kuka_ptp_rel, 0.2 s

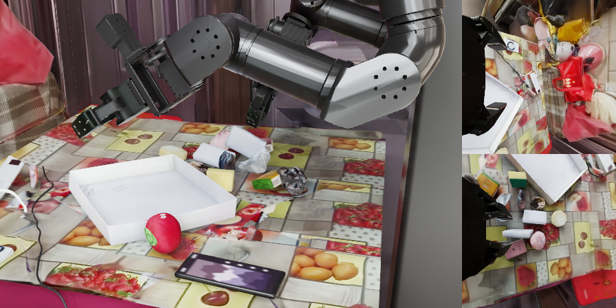R joints 28 -1 -2 -134 -42 86 -41, 254 -190 108, 32 -2 -95, -8 -100 0, 52. L joints 16 10 0 -124 5 53 -6, 462 227 197, 81 -13 -58, -16 -99 -1, 107. Camera -21 1116 510, 23 -91 -35, -97 -25 1

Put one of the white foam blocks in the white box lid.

R: PTP_REL {A1 -0.96, A2 -1.43, A3 0.68, A4 3.74, A5 1.24, A6 -3.22, A7 1.83}
R: GRIP(51.9)
